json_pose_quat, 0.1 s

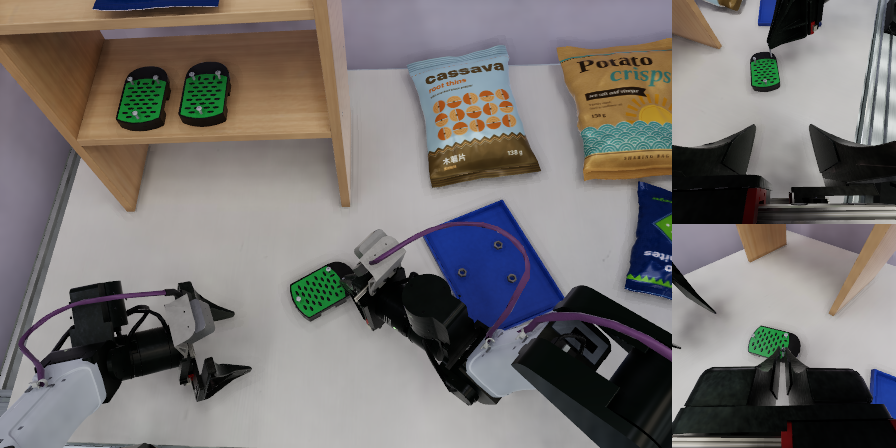R 299 44 63, 63 74 -24, 75 -66 -7, 6. L 206 206 59, 36 -85 -38, -92 -40 2, 83. Camera -14 -12 852, 46 9 -88, 4 -100 -8
{"right": {"position": [0.299, 0.044, 0.063], "rotation": [0.278, -0.725, -0.306, -0.550], "gripper": 0.006}, "left": {"position": [0.206, 0.206, 0.059], "rotation": [0.312, 0.698, -0.453, 0.459], "gripper": 0.083}}

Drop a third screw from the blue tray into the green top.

{"right": {"position": [0.295, 0.051, 0.074], "rotation": [0.287, -0.707, -0.315, -0.564], "gripper": 0.000}, "left": {"rotation": [0.312, 0.697, -0.453, 0.459]}}
